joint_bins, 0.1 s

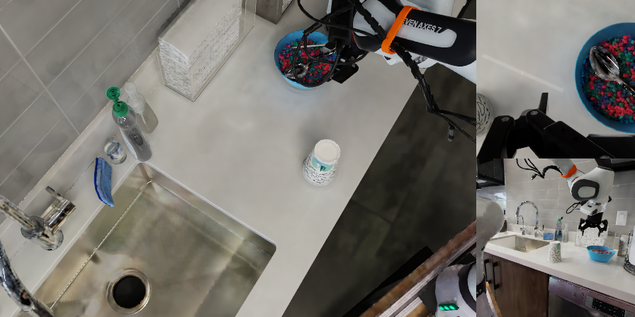R joints 50 4 -59 -127 41 140 98, 596 -32 159, 33 32 -89, 69 -73 -1, 88. Camera 219 508 1062, 31 -23 -92, -60 -80 0

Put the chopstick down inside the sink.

120 145 131 148 124 112 135 254
